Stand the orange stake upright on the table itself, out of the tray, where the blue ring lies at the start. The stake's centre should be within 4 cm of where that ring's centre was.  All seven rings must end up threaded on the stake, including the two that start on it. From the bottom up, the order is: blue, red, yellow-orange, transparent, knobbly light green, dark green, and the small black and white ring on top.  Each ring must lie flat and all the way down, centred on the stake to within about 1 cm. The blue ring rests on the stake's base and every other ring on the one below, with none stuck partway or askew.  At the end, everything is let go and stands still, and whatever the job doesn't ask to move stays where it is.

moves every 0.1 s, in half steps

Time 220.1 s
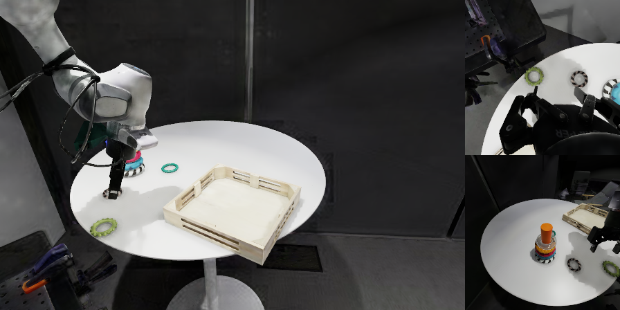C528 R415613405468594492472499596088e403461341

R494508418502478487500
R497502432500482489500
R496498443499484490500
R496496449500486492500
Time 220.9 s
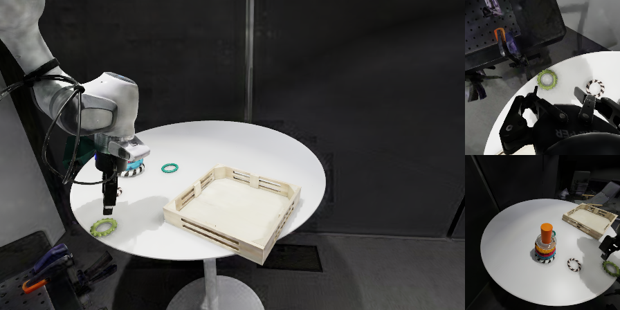C528 R414617395474596490461499592088e401460338

R494496462500490494500
R494494467500492494500
R495490472500494494500
R497488479499494496500
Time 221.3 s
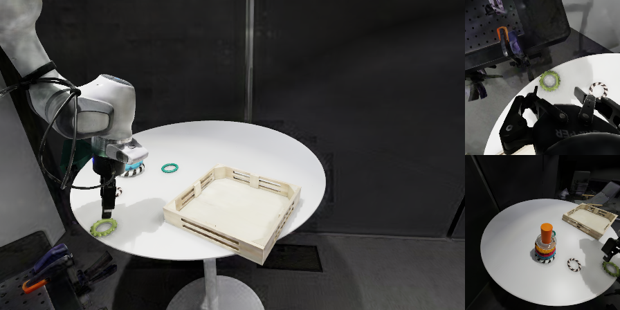C528 R414617393475596490459499591088e401459338

R496488481499494496500
R496488481499496496500
R496488481499496496500
R498488483
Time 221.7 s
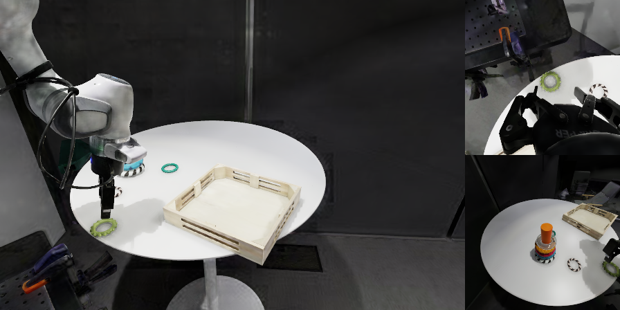C528 R414617392476596489457499590088e400459337

R501490486
R502494490
R503498494
hold
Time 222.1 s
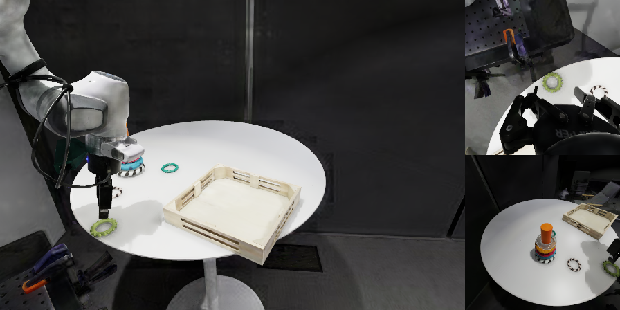C528 R414615390477597489457500590088e399458335

R500504503
R500504506
R500504506
R500504506
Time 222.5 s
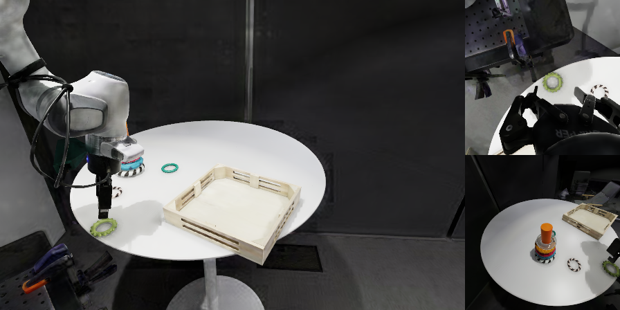C528 R414615390477597489458500591088e399458335

R501504504
R501504504
R500504503
R500504503
R494534500
R489562497
R486572494
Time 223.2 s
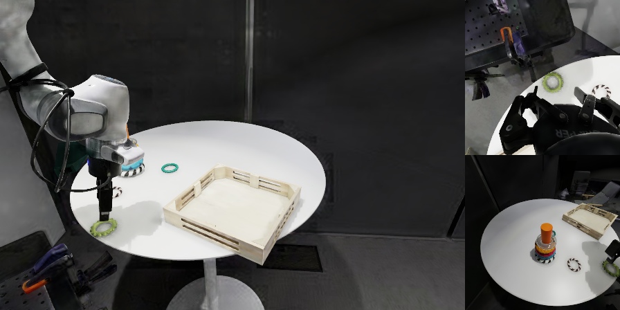C528 R414619390477597490458500591088e400459337

R482572492
R482566492
R487546498
R490532501
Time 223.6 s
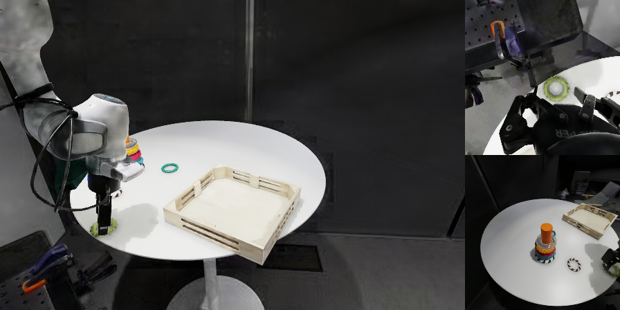C528 R411628388477597489459500591088e406464344

R496516504
R496506504
R497502503
hold
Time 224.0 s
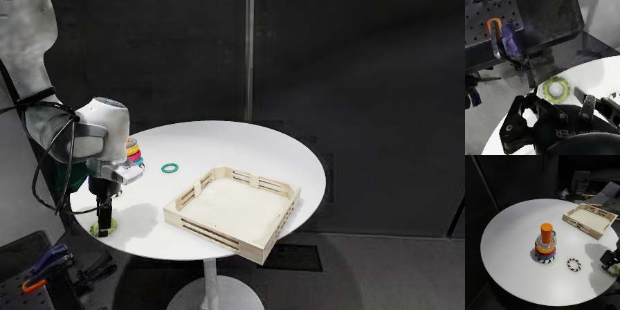C528 R411629388476597489459500591088e407465345

hold
hold
R499500501500498500460
R500500500500498500460
R501500499500498500460
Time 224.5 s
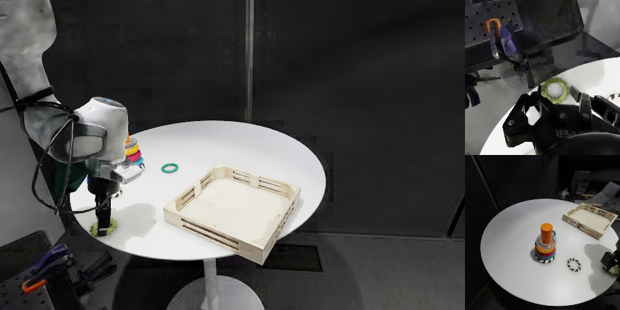C528 R410629389477597489458500591071e406465345

R504500499500500500460
R504502499500500500460
R504502499500500500460
R503502497500500500460
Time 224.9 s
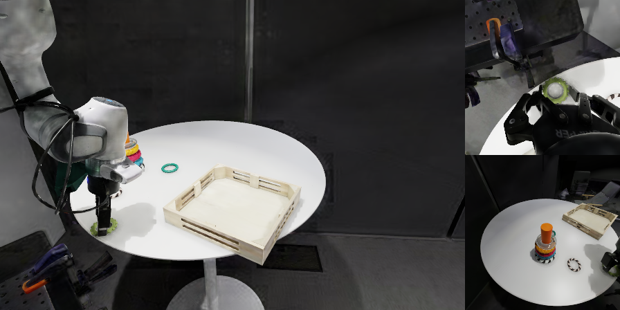C528 R410629389477597489457500591069e406465345

R503502497
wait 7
R499476501
R498452504
R495414527499506501490
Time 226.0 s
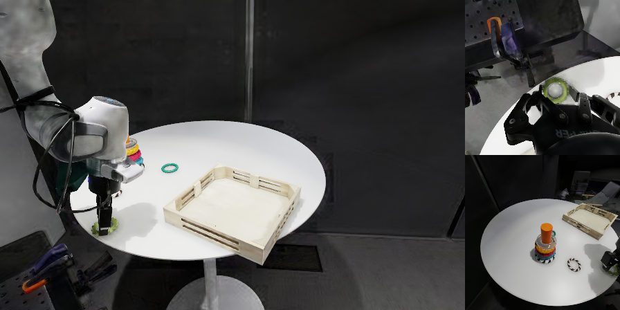C528 R411628389477597489458500591069e405464344

R491380549499512501490
R489356570500518500490
R483344579500522500490
R479344580499524499490
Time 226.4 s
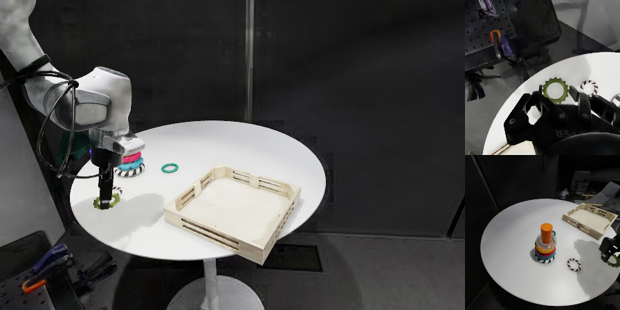C528 R412612400476597491463499593069e398458337

R475350578497526500490
R475356578497526500490
R476360577497526500490
R477364581496524501490
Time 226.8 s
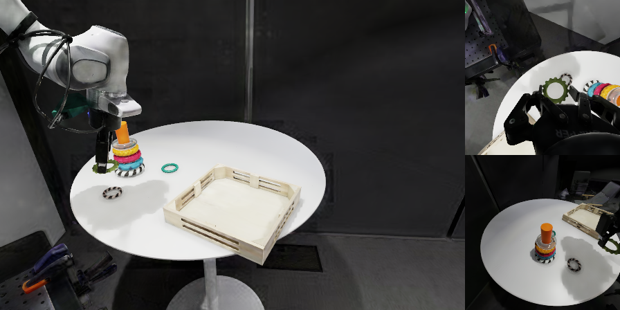C528 R410592413475597495473498596069e392455329

R477366584496524501490
R478374591494524500490
R478380597494526500490
R478410597494526500490
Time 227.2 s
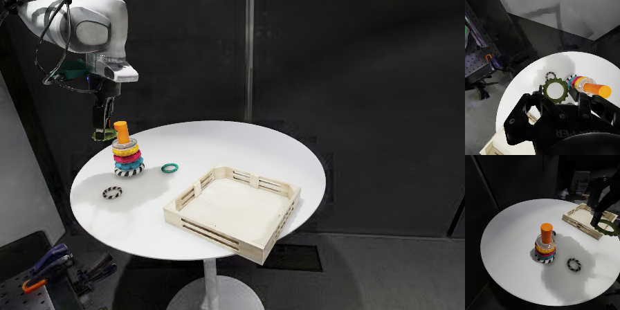C528 R408574427474597499483497598069e390454328

R482438596492526500490
R484466591492526500490
R488498593489524500490
R490516594490522498490
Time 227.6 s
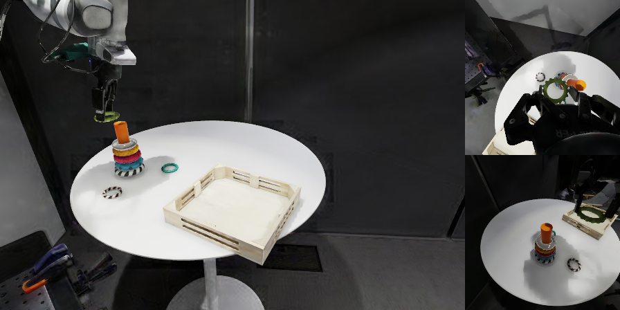C528 R406568440474596502494496600069e392456334

R489526597490522498490
R491532596492520500490
R493532592493518498490
R494530582496514498490
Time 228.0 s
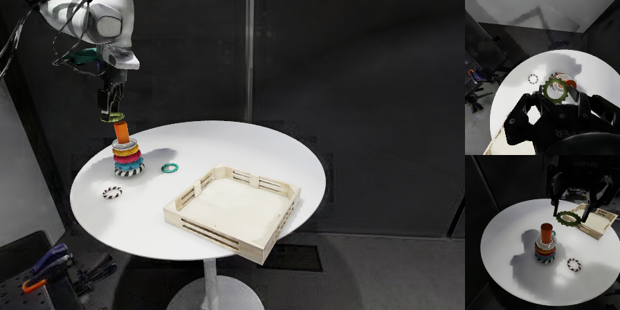C528 R404574452473596501501499600069e397462344

R497524571497512497490
R498516557497510497490
R498510545496510496490
R499504540496510496490
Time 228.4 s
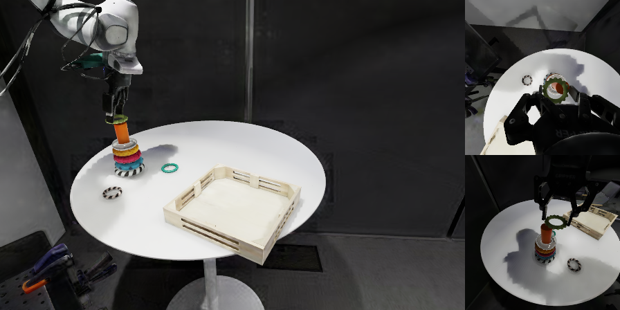C528 R404578459472596502504499600069e399466350

R499502534497508494490
R500500530499508496490
R500502527499508496490
R502502526497508497490
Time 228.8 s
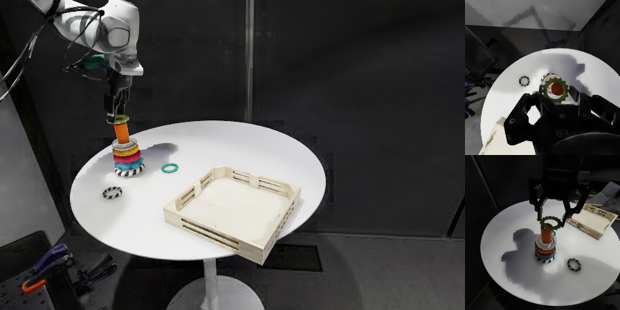C528 R403579463472596502505499600069e400468353

R500502527496508496490
R501500521496508496490
R501496516497506494490
R501494510497506494490
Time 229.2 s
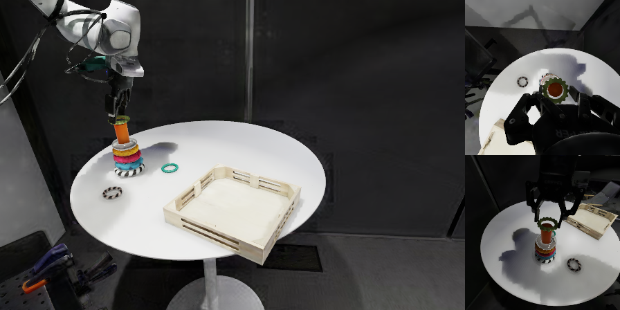C528 R403580465472596502506499600069e401470355

R504490507497506494490
R504490507499506496490
R503490506499506496490
R501492504497504497490
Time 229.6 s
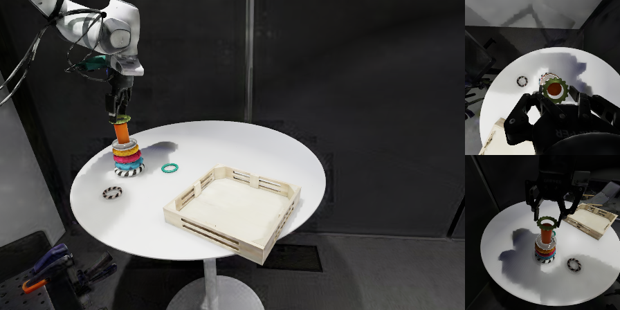C528 R404580465474596502507500600069e401470355

R499494501
R497496500
R497498497
R497500497
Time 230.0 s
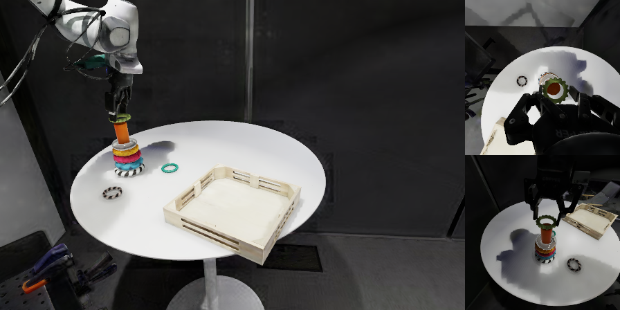C528 R404579466475597502508500600069e400470355

R497500497
hold
hold
hold
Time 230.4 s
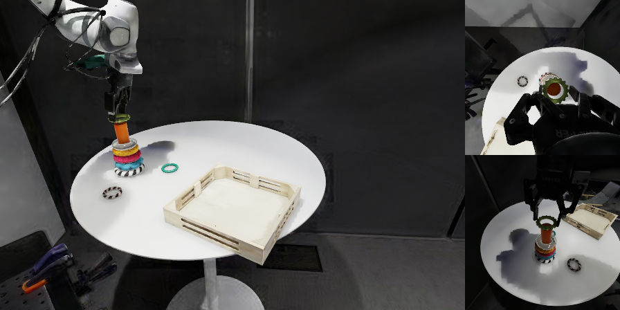C528 R403579466474597501508501600069e401470355

hold
hold
R501506499
R501510501
R501522501
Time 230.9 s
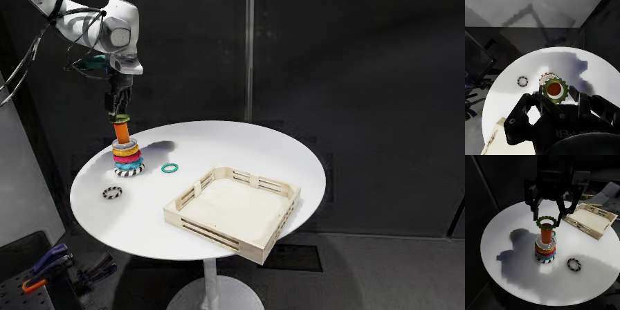C528 R403580465474597501508501600069e401470355

R501532501
R500552503
R501568504
R501582507
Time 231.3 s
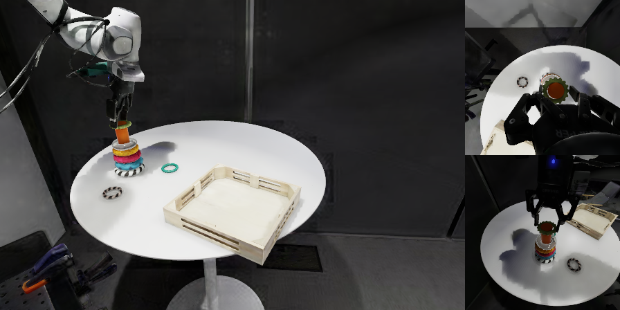C528 R403586465473596500509503600069e402473358

R501590504
R500574503
R499554501506498497490
R499530501506498497490
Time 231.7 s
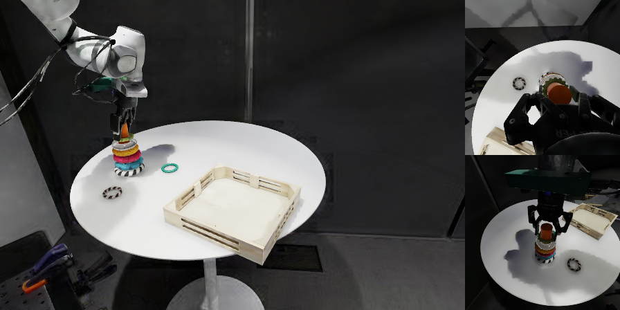C528 R403597466473596500510503599069e404477361

R499512501506496497490
R499504501506496497490
R499502501506496497490
R500502500506496497519
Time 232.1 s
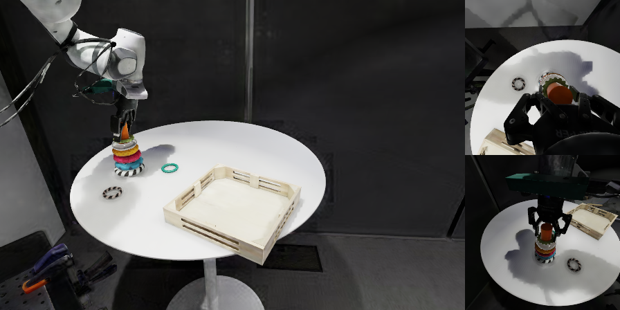C528 R403598466473596500510503599069e404477362

R500502500506496497519
R500502500506496497520
R499502499504496496512
R506482495
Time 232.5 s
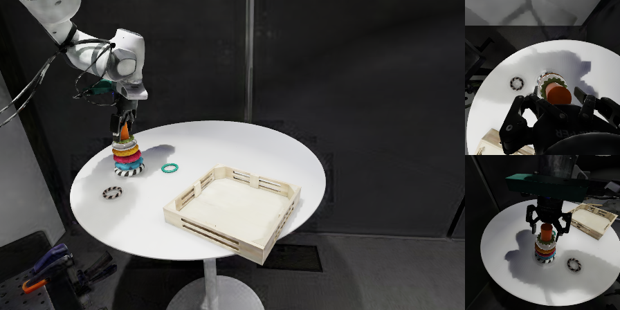C528 R403598466473596501509501600088e404477362

R516460493
R548470493
R572486493
R575504490
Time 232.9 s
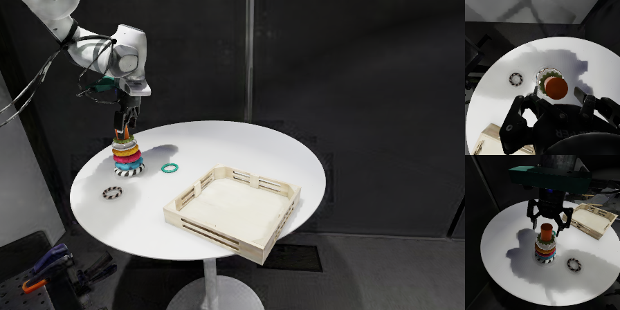C528 R409596467476597503508499600088e404476361

R580524491
R581538499
R578546504
R580552507497500506500
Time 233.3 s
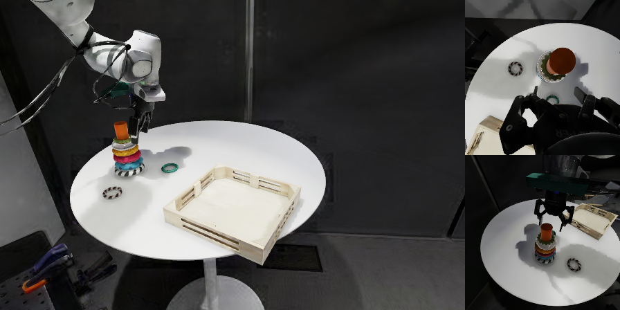C528 R420600465476597503508499600088e408479362

R583554510
R580552513
R577548513
R569544512
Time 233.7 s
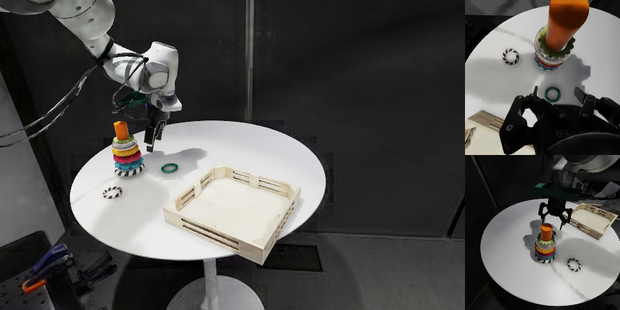C528 R431608465475597504509499600088e413485365

R560538512
R551530510
R541522509
R535518508
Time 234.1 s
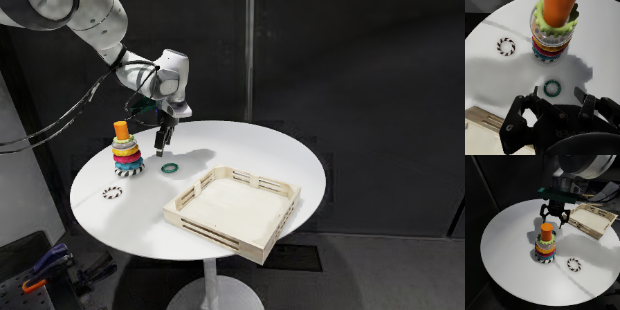C528 R438613466475597504509498600088e416490367

R530514505
R528514504
R528514501
R528514501
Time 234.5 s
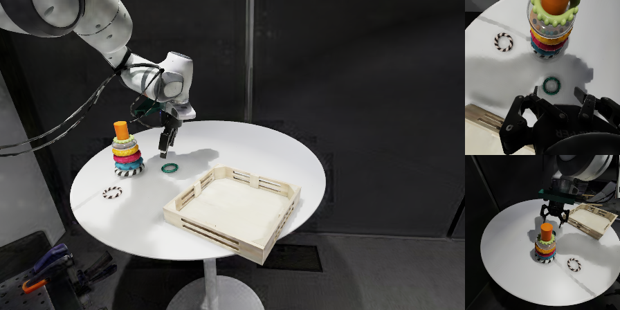C528 R440614467475597504509498600088e418492368

R528512501
R525510501
R520508501
R514504501
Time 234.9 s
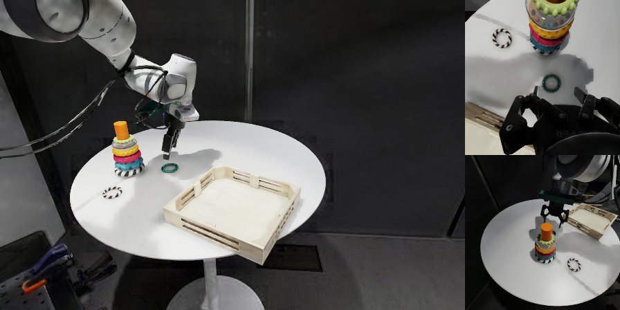C528 R442616467475597504509498600088e419494368

R510502499
R510502499
R510502499
R508502500
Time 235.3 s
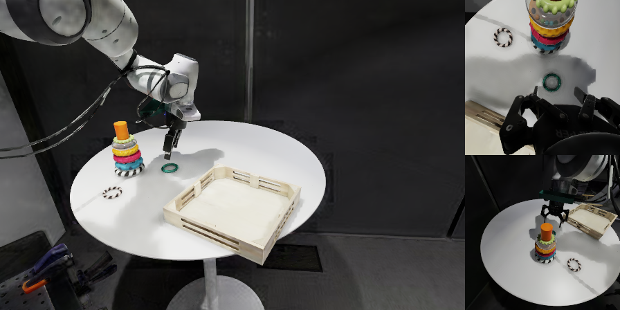C528 R444616467474597502508500600088e419495368

R504502502
hold
hold
R496498501
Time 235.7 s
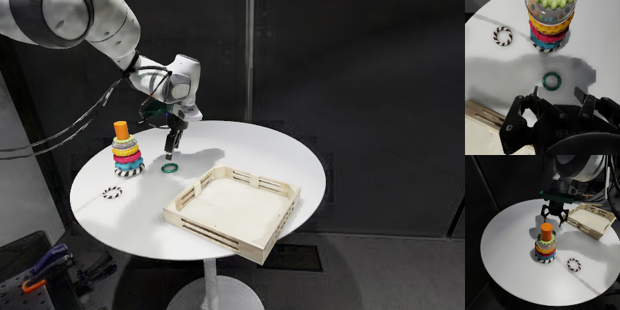C528 R444616467474596502508500600088e420496369

R496498498
R496498498
R496498498
R496498498
R496498498
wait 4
R492528497
R485558495
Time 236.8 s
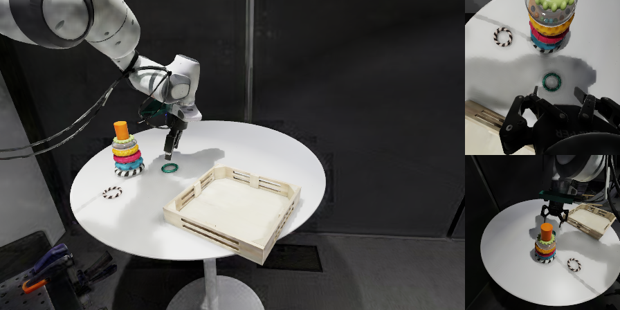C528 R443617467473596501508501600088e420496369

R483566497
R486572502
R488568508
R495550510
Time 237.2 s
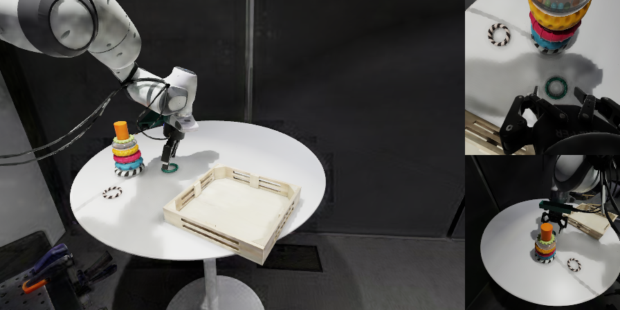C528 R440626465473596500508502600088e420499370

R500534511
R502520511
R507510513
R507508513
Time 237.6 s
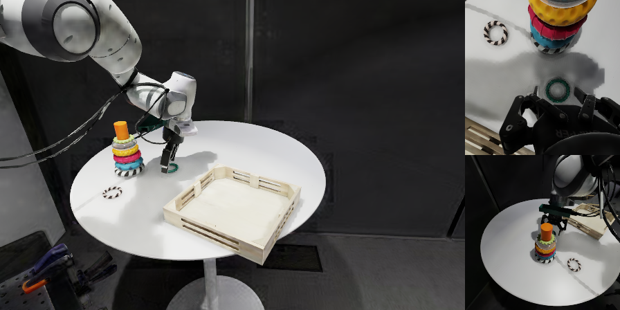C528 R440628465473596500508502600088e420501371

R507508513
R507508513
R507508513
R507508510503500497460
R504508507501500499460
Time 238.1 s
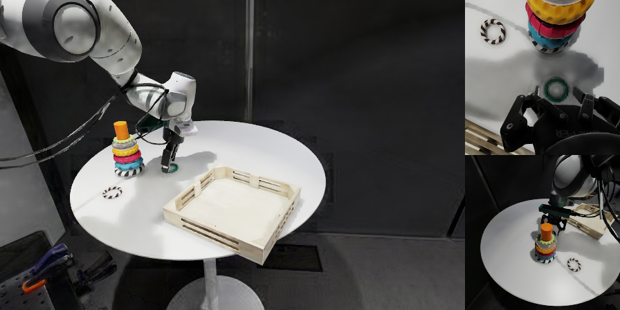C528 R440629466474596502508500600079e420501371

R504506504500500497460
R503504503499500499460
R504502502499500499460
R503502500499500499460
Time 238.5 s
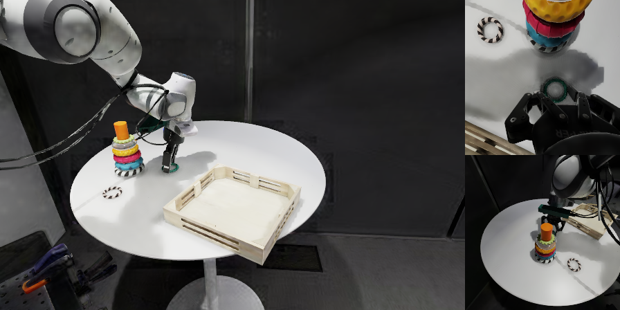C528 R440629467474597502508500600064e420502372

R501502499500500500460
R502502496
R502502496
R502502496
R500502497
R500502497
R500502497
R499502496
R499502496
R499478496
R496454496
R485414495
R473376495
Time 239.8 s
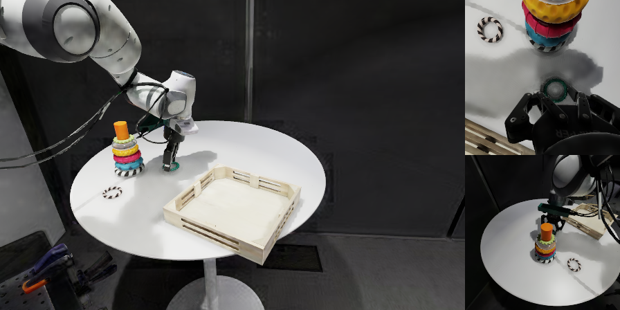C528 R441627468475597503508499600064e419500371

R456344491
R443328485
R444366481497504503490
R440370477496506504490
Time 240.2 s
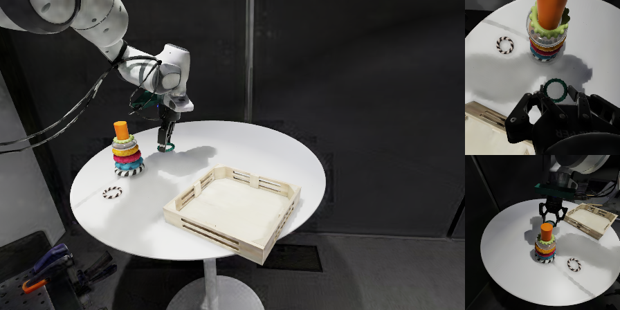C528 R438607469476597503506498600064e415490367

R437372477496506504490
R433362478496506504490
R429348479496506504490
R423340479498506504490
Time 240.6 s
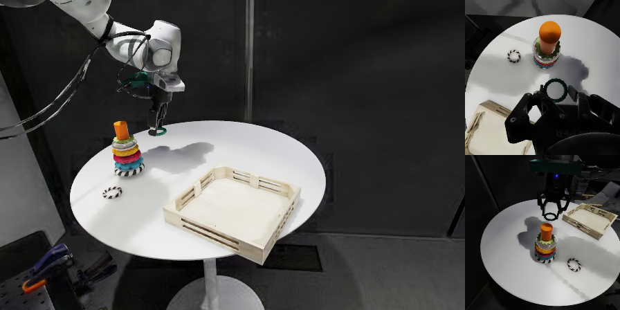C528 R432591469476597502506499600064e411481363

R419340477498506504490
R402362474498506504490
R388386473497506503490
R388442473497506503490
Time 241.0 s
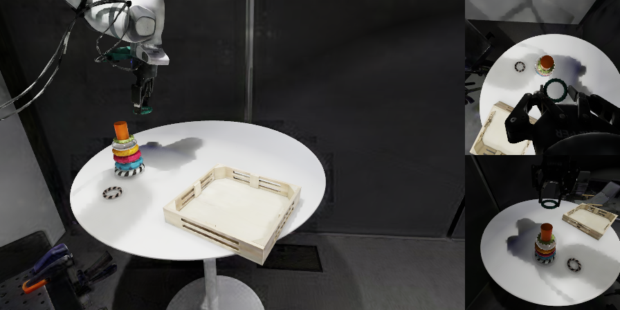C528 R421573469476597503506499600064e405473357

R399484474496504504490
R416512474496506504490
R437522479498506504490
R452516487501508504490
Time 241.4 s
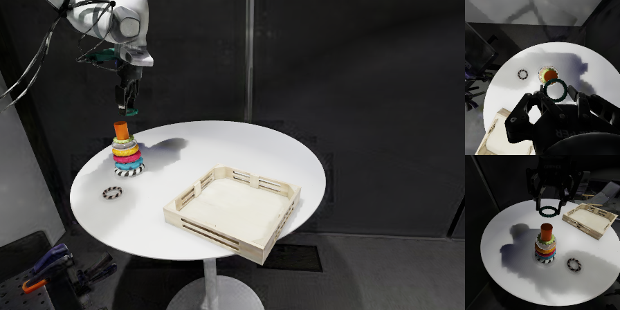C528 R411575467475597500505501600064e402471356

R458508490503508503490
R462502494503506503490
R462498494503506503490
R463496496503506503490
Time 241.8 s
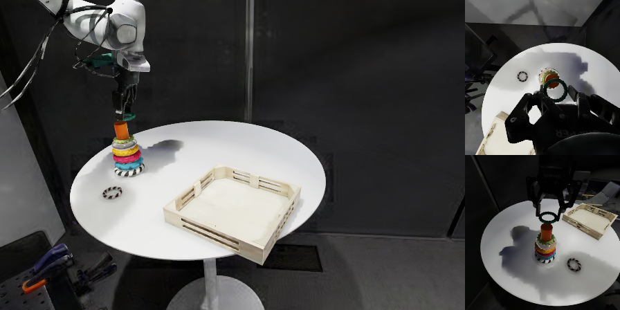C528 R408579466475597500505501600064e401471356

R465496495503506503490
R465498495501508501490
R466496496501508501490
R469492496501508501490
